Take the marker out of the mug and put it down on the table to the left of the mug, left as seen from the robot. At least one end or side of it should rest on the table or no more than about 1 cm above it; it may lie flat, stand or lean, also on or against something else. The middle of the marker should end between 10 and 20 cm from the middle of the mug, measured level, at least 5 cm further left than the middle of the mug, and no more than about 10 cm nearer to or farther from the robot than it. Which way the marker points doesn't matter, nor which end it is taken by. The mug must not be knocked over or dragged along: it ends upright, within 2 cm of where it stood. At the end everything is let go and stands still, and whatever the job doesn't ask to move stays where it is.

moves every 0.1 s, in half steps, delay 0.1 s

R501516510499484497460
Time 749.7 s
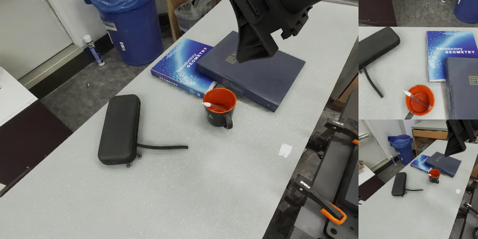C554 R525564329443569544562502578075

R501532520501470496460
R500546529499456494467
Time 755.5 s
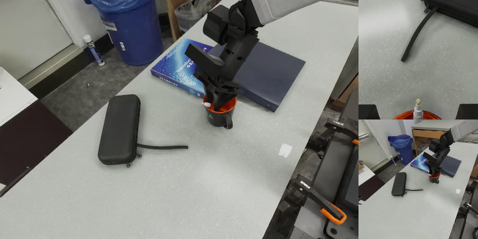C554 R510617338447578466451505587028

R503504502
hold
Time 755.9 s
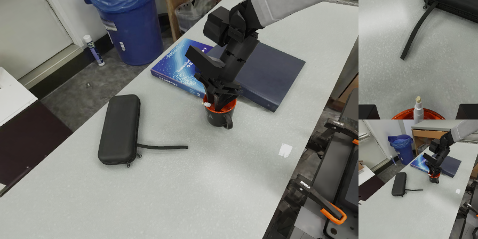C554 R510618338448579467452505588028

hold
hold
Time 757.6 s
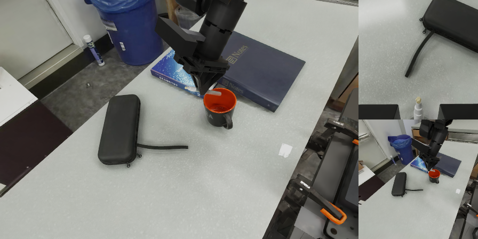C554 R502594328459588474452504588008

R527520434513522456492
R524532444518522459492
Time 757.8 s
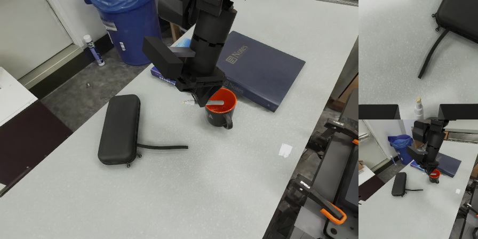C554 R502595321469592477454506589008

R520538448518520462492
R512548453520520463492
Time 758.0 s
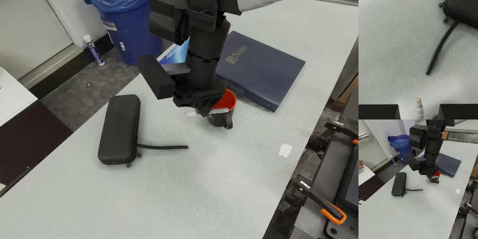C554 R503598316477596482458507591008

R507562457520520463492
R511570466518520462492
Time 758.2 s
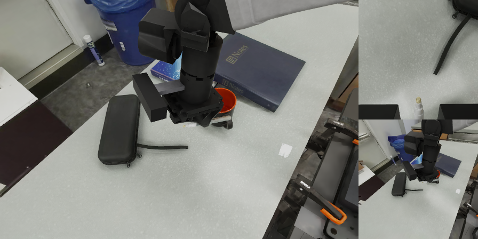C554 R503601311484598487461506592008

R511580473518518462492
R509580480519518465492
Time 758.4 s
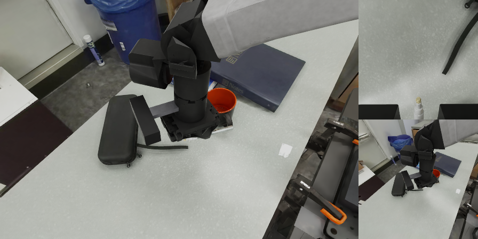C554 R504608307494599490464507593008

R504574486520516467492
R500566493520514475492
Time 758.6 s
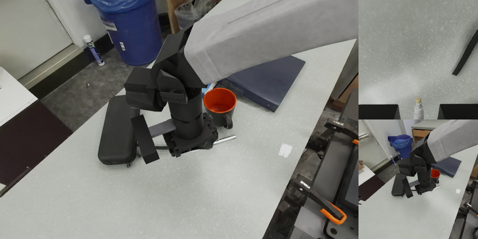C554 R505617304507600494468508594008

R494552501518512481492
R494540506516510487492
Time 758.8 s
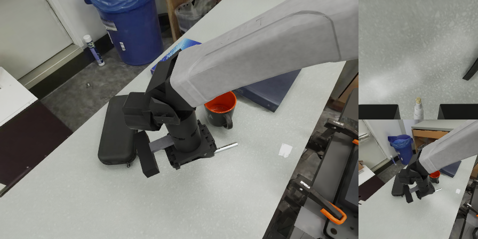C554 R506621303512599497470507595008

R490530508514508490492
R488524507510506492492
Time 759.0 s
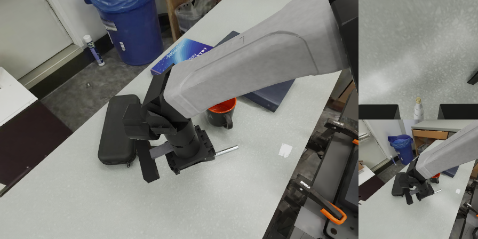C554 R506624304516599499472505596008

R488520504508504496492
R491516503506502499492
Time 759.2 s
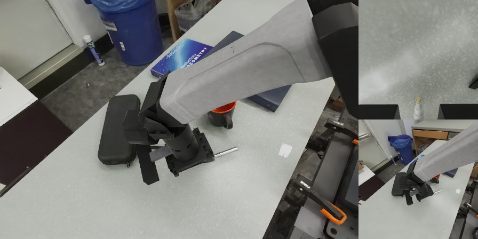C554 R505626304518598501473504596008

R492514504
R492516504
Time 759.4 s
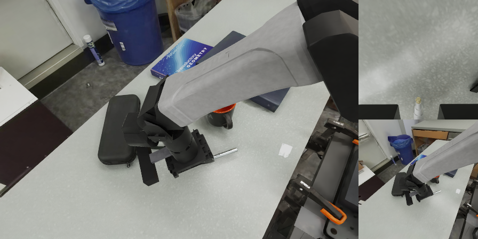C554 R505627304517598501473504596008

R493522503
R497524501
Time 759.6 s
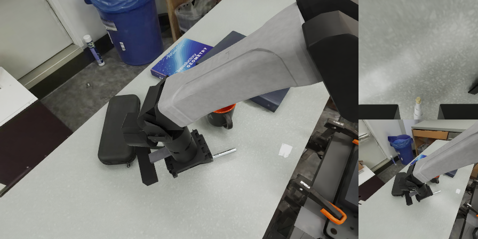C554 R504628304516599501473503596008

R500520500
R502514501
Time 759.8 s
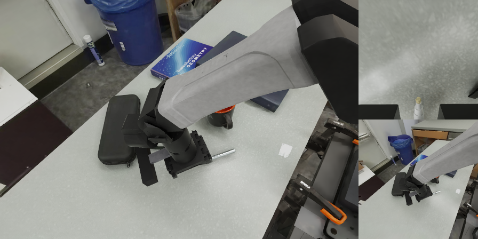C554 R504629304516599501473503596008

R500510500
R502508501
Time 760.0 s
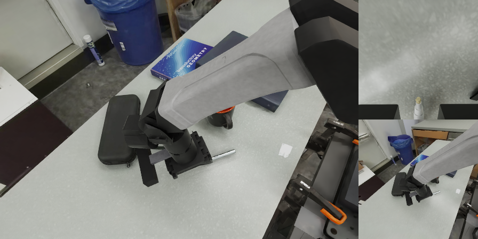C554 R504629304516599501473503596008

R502508501
R503508499
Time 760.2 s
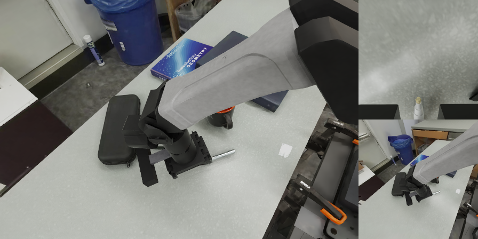C554 R504629304516599502473503596008

R502506501
hold
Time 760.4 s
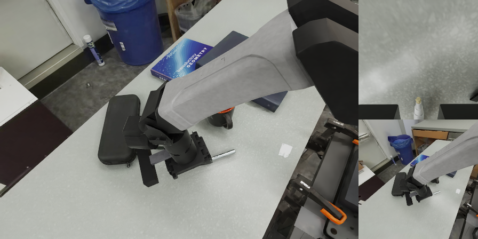C554 R504630304517599502473503596008

hold
hold
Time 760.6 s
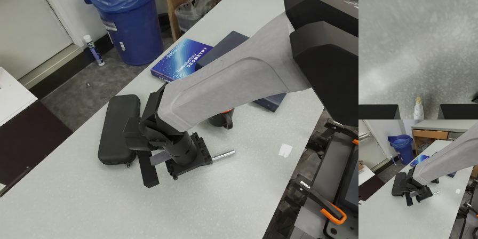C554 R505630304517598502473502596008

hold
R498498499500500500522
R498498499500500500522
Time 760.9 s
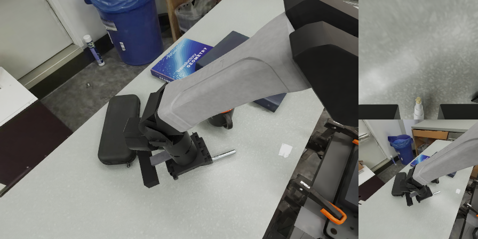C554 R505630304517598503473502596009

R498498499500500500520
hold
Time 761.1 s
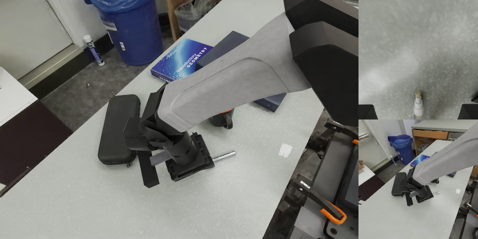C554 R505630304517598503473502596030

hold
hold
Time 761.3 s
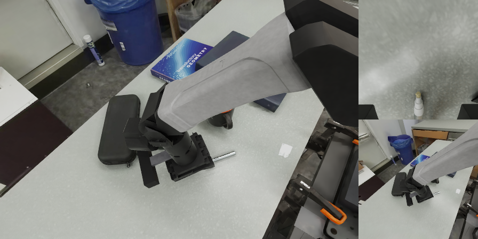C554 R505630304517598503473502596029

R497476501500500500510
R496456499500500500510
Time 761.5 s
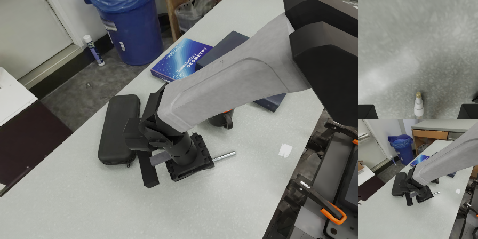C554 R505630304517598503473502596033

R493418500500500500526
R496386499500500500518
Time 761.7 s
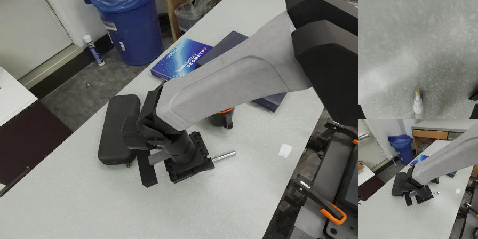C554 R503627304518598503473502596048

R499376497500500500525
R505376496502500501511
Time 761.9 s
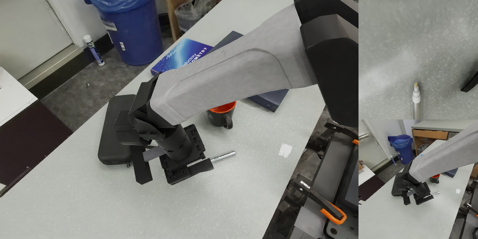C554 R502620304518598503473502596065

R512406496500500500508
R515436496
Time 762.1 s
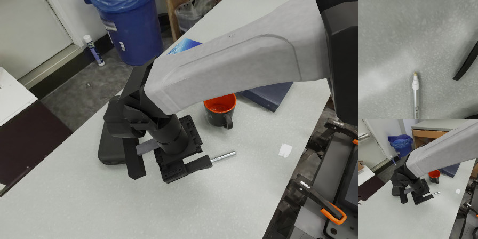C554 R501613304517599503473502596074

R516460498
R510470499
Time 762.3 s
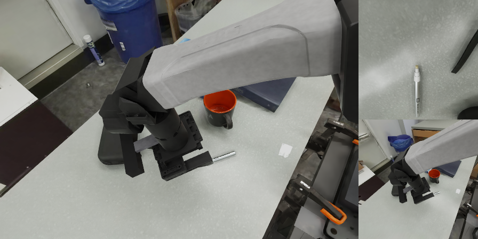C554 R502612304519598502473503596074

R504472501
R502472501
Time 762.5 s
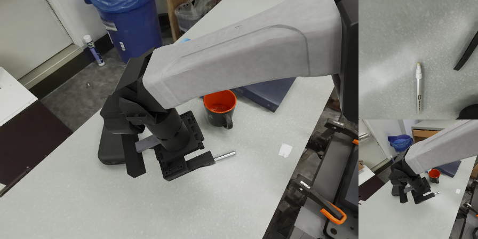C554 R503612304520598502473503596074

R499474502501502506500
R497478501501502506500
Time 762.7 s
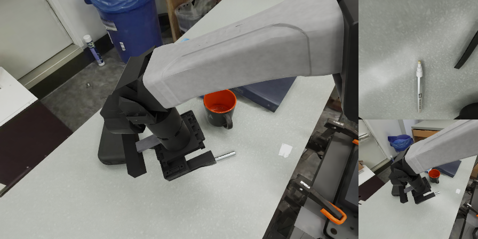C554 R503610304519598502473503596074

R497486501
R499496502
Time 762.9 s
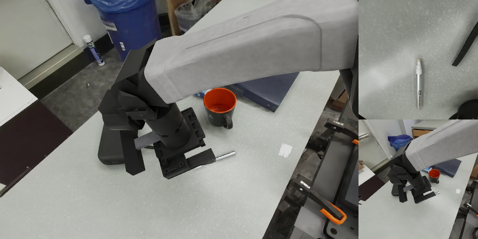C554 R503608304518598503474502596074

hold
R502504501
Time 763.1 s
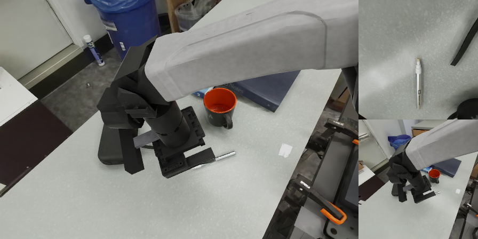C554 R503608304517598503474502596074

R500504500
R500504500
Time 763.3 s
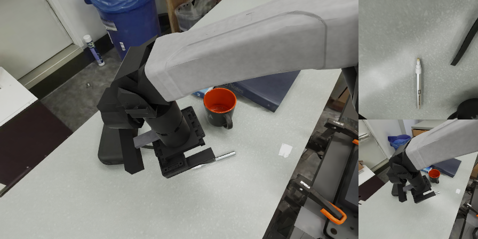C554 R503608304517598503474502596074

hold
hold
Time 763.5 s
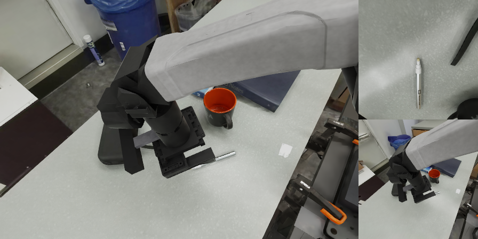C554 R503608304517598503474502596074

hold
hold
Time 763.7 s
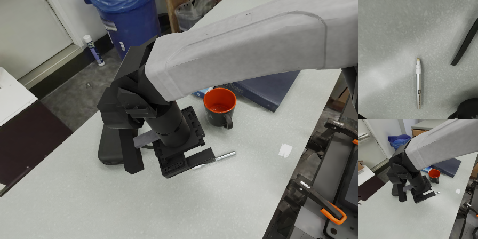C554 R503608304517598503474502596074

hold
hold
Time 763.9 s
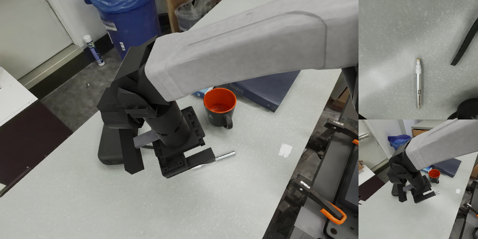C554 R503608304517598503474502596074

hold
hold
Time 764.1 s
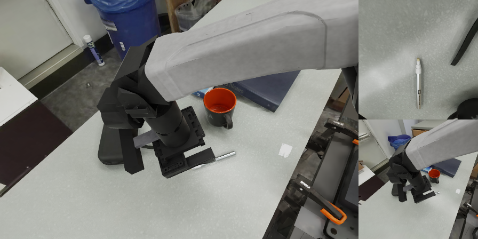C554 R503608304517598503474502596074

done
